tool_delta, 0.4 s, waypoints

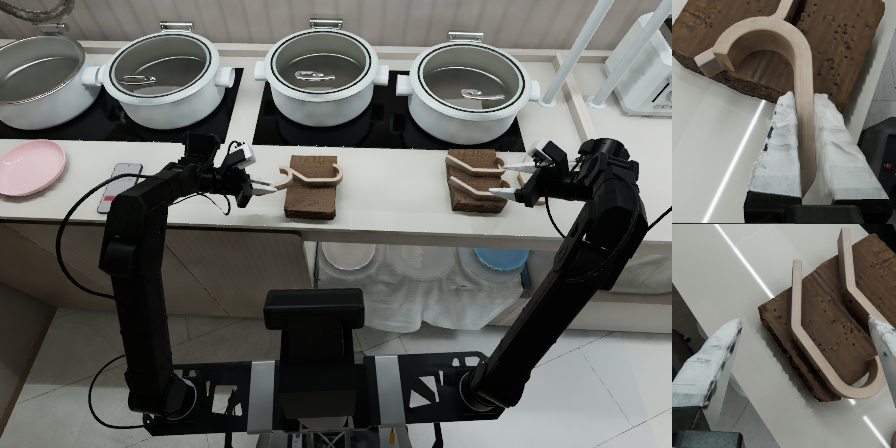R 368 682 511, -64 54 55, 65 0 76, 80. L -169 738 537, 79 55 29, 34 1 -94, 9. Camera 834, -2 86 50, 100 2 0

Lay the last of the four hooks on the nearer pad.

R500500500500500500501 L538547564465501522491
